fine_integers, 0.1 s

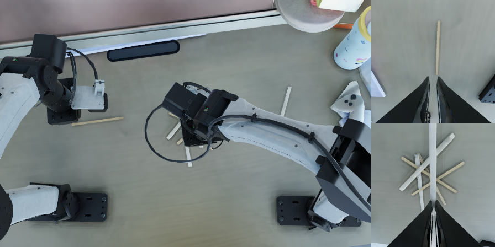R 179 -18 51, 6 10 -99, 19 -98 -9, 7. L 230 291 74, 1 -2 -100, -99 -15 -1, 16. Camera 1 -1 856, 25 2 -97, 2 -100 -2
17941,-1845,5073,-30326,-2859,-983,735,23030,29143,7379,23777,-20352,336,1605

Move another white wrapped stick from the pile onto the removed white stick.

18452,-5647,5154,-30599,-1294,-984,208,23030,29120,7358,23775,-20351,337,1534
